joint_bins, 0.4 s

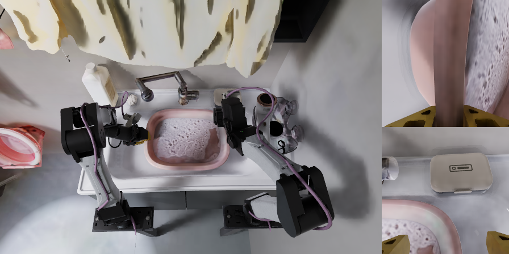R joints 19 76 41 -3 17 10, 366 -155 146, 80 -3 -60, 0 -100 5, 58. L joints 12 122 62 -40 51 15, 324 171 -4, 6 -78 -62, 1 -62 78, 17. Camera -106 3 907, 47 -2 -88, -2 -100 1

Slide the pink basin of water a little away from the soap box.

128 128 128 128 128 128 158 134 130 131 121 128 134 0
